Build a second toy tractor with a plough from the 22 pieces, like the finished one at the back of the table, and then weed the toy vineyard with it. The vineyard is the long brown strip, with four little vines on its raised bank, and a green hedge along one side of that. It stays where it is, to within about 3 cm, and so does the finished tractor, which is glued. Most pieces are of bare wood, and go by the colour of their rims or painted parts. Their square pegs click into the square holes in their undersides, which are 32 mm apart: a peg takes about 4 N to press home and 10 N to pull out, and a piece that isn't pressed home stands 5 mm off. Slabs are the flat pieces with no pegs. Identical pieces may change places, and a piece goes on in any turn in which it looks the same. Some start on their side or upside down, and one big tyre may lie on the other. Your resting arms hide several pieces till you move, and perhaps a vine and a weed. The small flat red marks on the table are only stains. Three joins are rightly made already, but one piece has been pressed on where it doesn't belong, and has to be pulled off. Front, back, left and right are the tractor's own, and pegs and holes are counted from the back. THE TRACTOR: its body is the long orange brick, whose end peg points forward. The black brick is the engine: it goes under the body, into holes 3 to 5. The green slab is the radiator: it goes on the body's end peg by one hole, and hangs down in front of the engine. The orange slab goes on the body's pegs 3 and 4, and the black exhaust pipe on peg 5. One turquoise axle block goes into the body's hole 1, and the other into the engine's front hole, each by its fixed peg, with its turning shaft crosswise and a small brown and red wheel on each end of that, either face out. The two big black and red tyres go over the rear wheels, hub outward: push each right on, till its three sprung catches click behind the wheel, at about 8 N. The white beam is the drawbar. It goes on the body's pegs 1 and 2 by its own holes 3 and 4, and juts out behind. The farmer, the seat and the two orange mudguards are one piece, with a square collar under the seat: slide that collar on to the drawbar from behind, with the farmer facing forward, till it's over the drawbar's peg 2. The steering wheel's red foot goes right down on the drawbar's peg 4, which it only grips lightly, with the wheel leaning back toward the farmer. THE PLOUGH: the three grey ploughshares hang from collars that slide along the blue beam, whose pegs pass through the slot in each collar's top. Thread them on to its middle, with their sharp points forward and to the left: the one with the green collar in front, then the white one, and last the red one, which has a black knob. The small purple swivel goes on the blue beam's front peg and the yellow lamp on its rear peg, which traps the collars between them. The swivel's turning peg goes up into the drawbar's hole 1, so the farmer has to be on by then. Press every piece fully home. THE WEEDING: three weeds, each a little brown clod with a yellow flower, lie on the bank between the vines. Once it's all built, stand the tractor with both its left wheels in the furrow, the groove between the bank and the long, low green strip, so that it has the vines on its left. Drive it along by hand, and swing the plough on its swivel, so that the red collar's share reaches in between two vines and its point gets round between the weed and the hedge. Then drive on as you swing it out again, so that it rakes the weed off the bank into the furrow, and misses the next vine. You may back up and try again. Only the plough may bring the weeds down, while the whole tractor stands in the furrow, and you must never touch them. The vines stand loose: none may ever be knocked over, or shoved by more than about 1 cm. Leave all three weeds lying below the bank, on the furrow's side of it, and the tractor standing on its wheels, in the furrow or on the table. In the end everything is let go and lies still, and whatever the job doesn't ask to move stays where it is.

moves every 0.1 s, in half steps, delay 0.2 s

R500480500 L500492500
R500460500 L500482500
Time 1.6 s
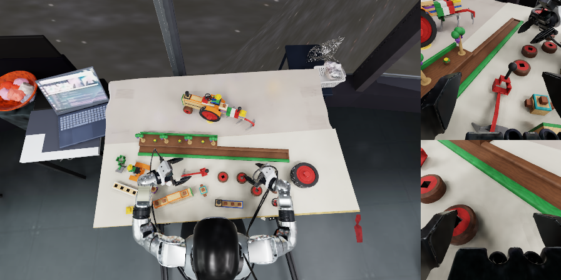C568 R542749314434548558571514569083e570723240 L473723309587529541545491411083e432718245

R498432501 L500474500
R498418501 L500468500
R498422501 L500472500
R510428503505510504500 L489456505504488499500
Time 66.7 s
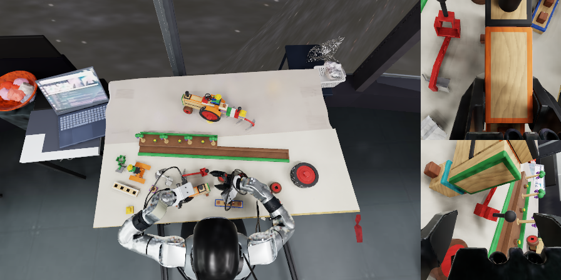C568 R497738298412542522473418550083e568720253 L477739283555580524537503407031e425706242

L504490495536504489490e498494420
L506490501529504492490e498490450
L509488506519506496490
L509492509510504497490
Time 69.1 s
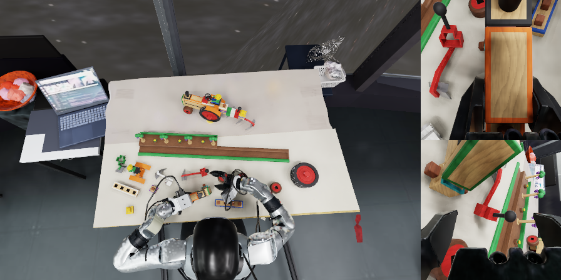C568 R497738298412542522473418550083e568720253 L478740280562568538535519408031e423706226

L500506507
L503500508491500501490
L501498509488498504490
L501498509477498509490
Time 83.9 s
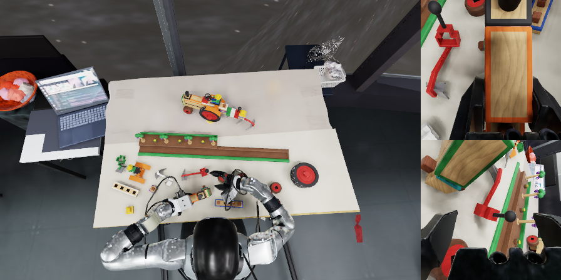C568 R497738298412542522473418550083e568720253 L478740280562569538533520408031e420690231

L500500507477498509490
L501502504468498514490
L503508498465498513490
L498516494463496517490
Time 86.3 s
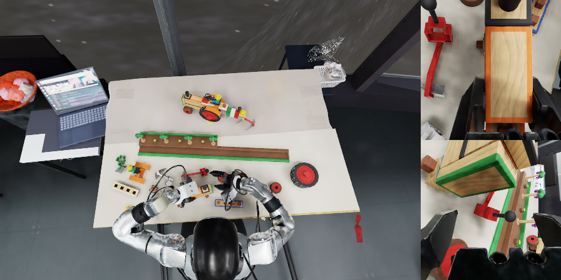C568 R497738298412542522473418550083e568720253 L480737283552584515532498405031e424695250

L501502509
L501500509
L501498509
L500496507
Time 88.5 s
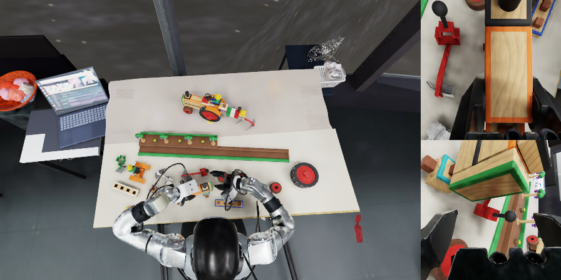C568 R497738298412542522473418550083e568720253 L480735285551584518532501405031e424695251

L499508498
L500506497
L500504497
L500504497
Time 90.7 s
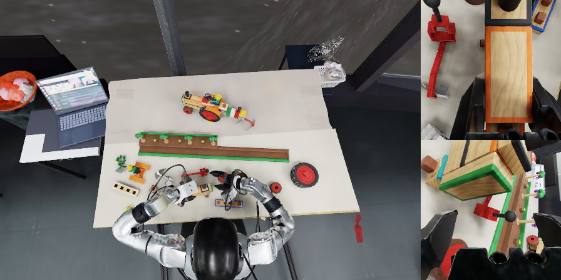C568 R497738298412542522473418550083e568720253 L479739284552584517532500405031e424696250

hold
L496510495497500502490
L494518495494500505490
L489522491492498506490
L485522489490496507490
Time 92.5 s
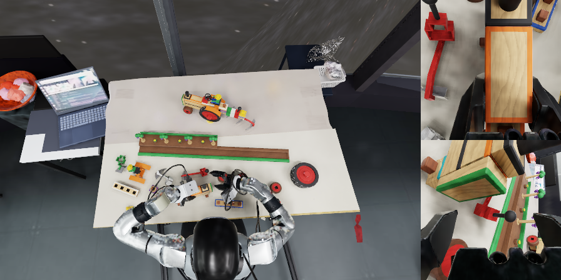C568 R497738298412542522473418550083e568720253 L479740285552584516532499405031e424697250

L501496502
L501496502
L501496502
hold
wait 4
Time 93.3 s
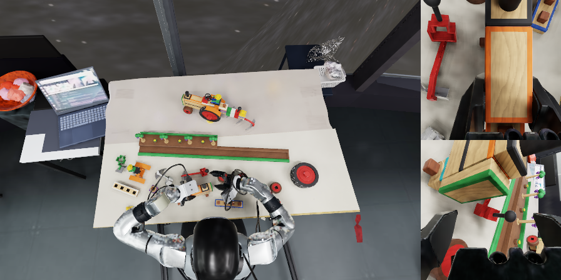C568 R497738298412542522473418550083e568720253 L479740285552584517532500405031e424697250

R504496499 L500484497
R510494497 L501468494498500501490
R526490501492506496491 L502454496497500500490
R540486503483512493491 L503450498495498496490
R541484509473516490495 L506450505491496491490
R535486511467518489500 L510452510491494487490
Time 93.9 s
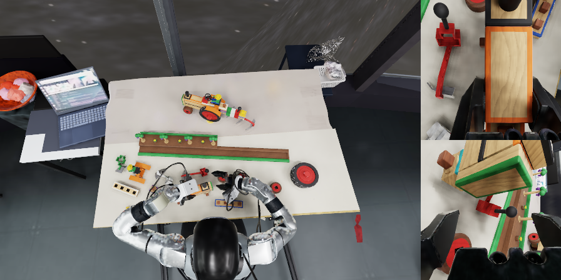C568 R500737298414545523472420552077e570719252 L480734285552583518531500405031e424694251

R525492514465520489500 L511456522489492481490
R520496518466520490500 L512458523488492477490
R517502520465520489500 L511462536489488471490
R512506521465520489500 L511462542490488470490
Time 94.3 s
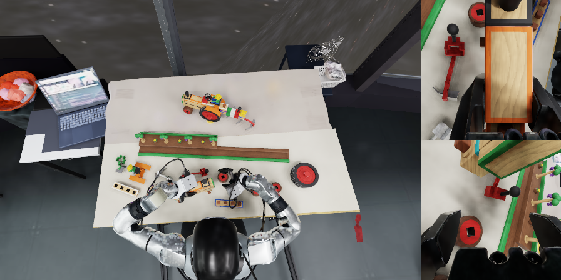C568 R506736300420556522473434570075e572716253 L482726287558580515534493406031e425692254

R510514520463520487500 L506468550492486469490
R507520517462520485500 L500474554495486469490
R509524516462520485500 L491484559496484471490
R509526513463520483500 L485492558494484472490
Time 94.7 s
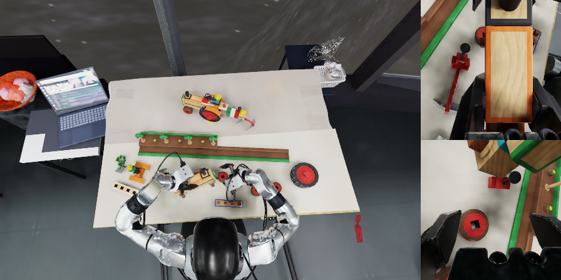C568 R507737303426565518477451584075e570714258 L483720294571569515538481410031e426693255

R513528511464520481500 L480500557496484474490
R514528509466520480500 L479504552498486477490
R514520505478514486500 L483504535499490486490
R514518502481512487500 L484504529500492490490
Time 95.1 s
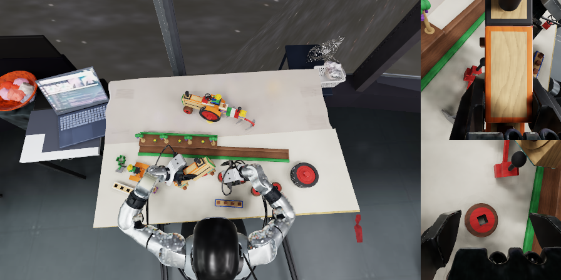C568 R508741305434575510483473595075e567712263 L481719304580557521543471414031e427696256

R514516502483510487500 L486506522499494488490
R512514503483512487500 L485508523499494488490
R510510503487510489500 L490506517500496493490
R512508503489508491500 L492502513501498494490
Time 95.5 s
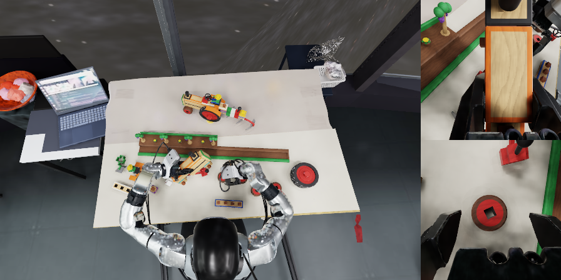C568 R510745305441580504488486598075e565711266 L477721310582551526546467418031e427698256

R512508503490508490500 L494504509500498493490
R512508503490508490500 L494502512501498492490
R512508503490508490500 L494504512501498492490
R514508502490508490500e501482512 L494502512501498492490
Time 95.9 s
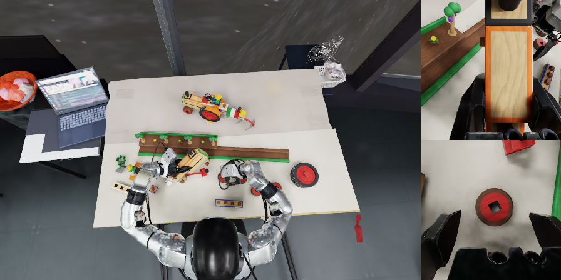C568 R512747304445584500492495600075e564710267 L475722312583548528548465419031e428700256

R512504503493506493500e504480509 L496502508
R507502503495504496500
R502500503 L503496500
R503496508 L504494499
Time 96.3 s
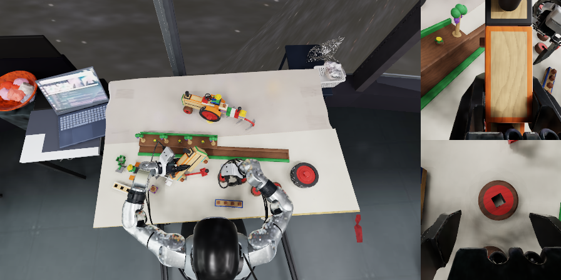C568 R514748304449586496495501600075e564709269 L473723314584545530548463420031e428701257

R501496509 L506494498
R501496509 L504494499
R502496506 L504496499
R501498504 L504496499
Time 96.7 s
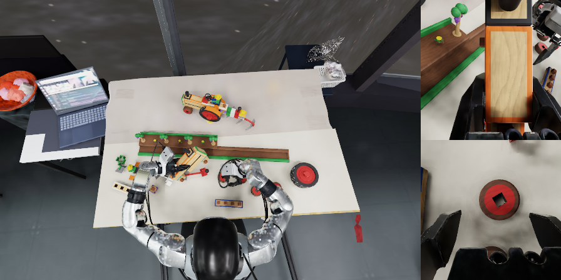C568 R514748304449586496496502600075e564708269 L473723314584545529548463420031e428701257

L502498499
L502498499
hold
hold
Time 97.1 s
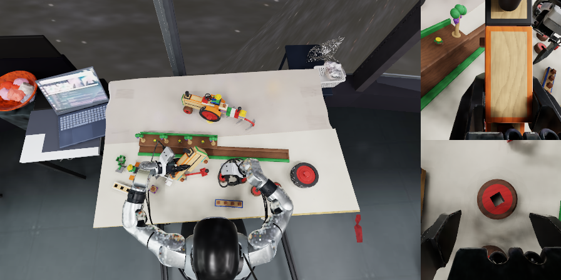C568 R514748304449586497496502600075e564708269 L474723314584545529547463420031e428701257

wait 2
R493514500
R487524499
R486530501
R490530497
R496522498
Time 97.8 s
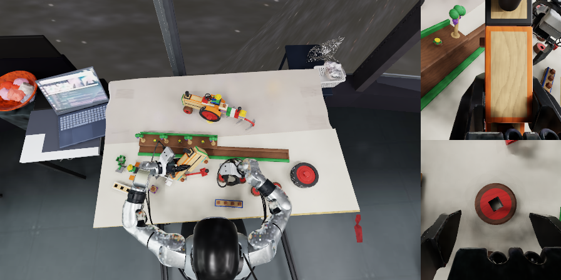C568 R512750305449586497496501600075e563709270 L474723314585545529547463420031e428701257

R498518497
R495518496500500497500
R494520495
R495522496
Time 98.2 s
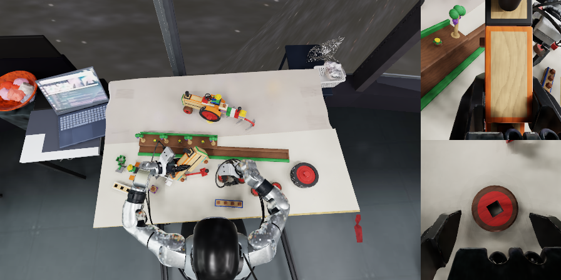C568 R511753305449586497496501600075e562710270 L474723314585545529547463420031e428701257

R495522496
R496516495
R499510496499500498463
R502508496499500498463
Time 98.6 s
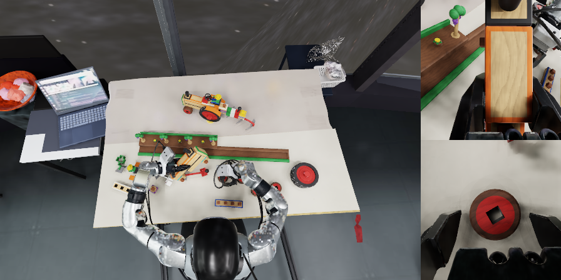C568 R509756305450587498496500600075e560712270 L474723314585545529547463420031e428701257

R502506496499500498478
R502506496498500501487
R502506496498500501487
R500506497498500501487
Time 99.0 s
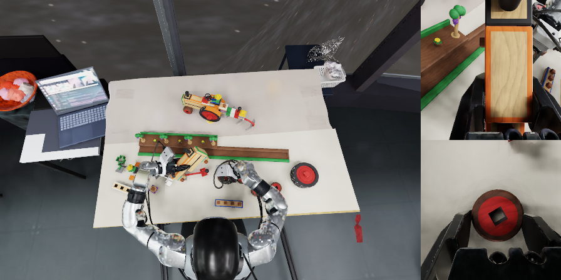C568 R509756305450587498496500600051e560712270 L474723314585545529547463420031e428701257

R500506497
R500506497
R500506497
R500506497
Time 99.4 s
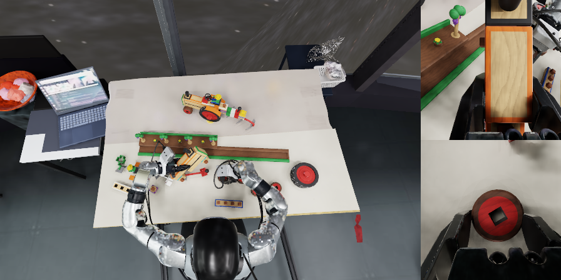C568 R509756305450586498495500600051e560712270 L474723314585545529547463420031e428701257

R500506497
R500506497
R500506497
R500506497
R500488497
R500468497
R498460497513496501490 L501498502
R490456500526490506490
R492462503537486507490 L500498503
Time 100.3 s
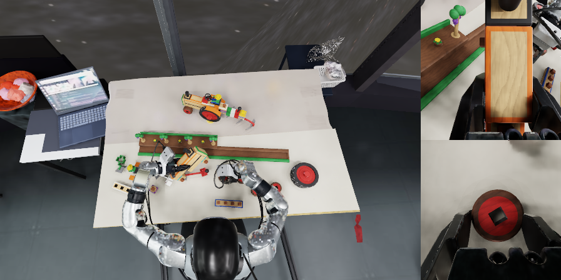C568 R510754305451587498496500600051e561711269 L474723314585545529547463420031e428701257

R499464508542486507490 L500498503500498500490
R501460512544484505490 L501498504
R502458513543484508490 L501498504
R503456515543484508490 L502496503
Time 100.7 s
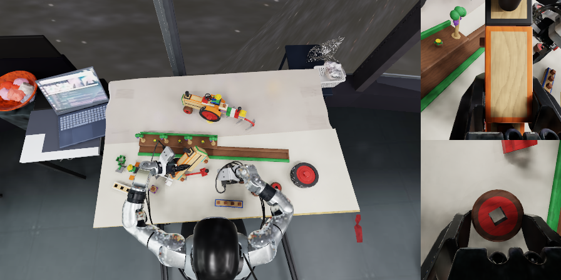C568 R510748305448585512490480597051e566710266 L474722315584545529547463420031e428701257

R505454516543482508490 L502496503500498497490
R505450516544482505490 L502498503
R506450515544482505490 L502496503
R504450512542482507490 L501498502
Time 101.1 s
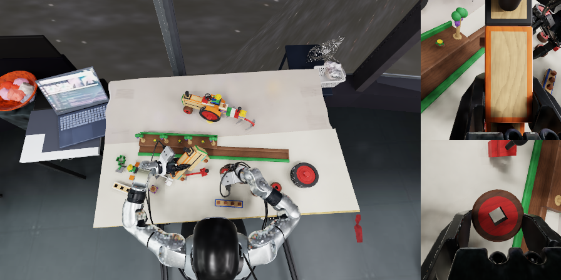C568 R512742308444578527482456588051e571709262 L474722315584545530548464420031e428701257

R503450510542480507490 L500498503
R500448510541478509490 L501496504
R499448508541478509490 L502496503499498498490
R497450510538478512490 L502500503
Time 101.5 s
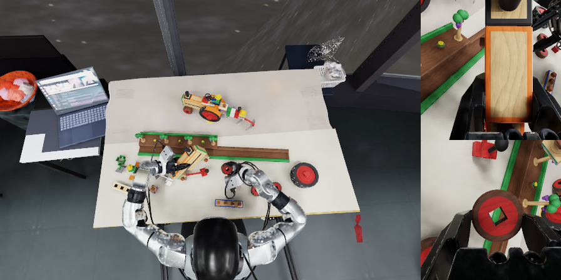C568 R513734310438568539475436573051e574707258 L474721315584544531548463420031e429701257

R497452510537478513490 L502498503
R491454514535478517490 L502496503500498497490
R486456515534480520490 L501494504
R477464519526484523490 L502496506
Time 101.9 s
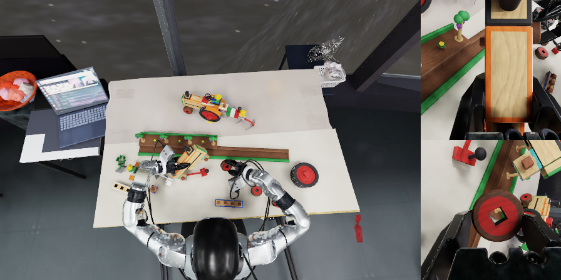C568 R512726312428553544472419552051e576706256 L474721316584544531549463421031e429700258

R472470520521488522490 L502498503
R474478522516492518490 L501498504
R482488516509494513490
R486494515505496506490
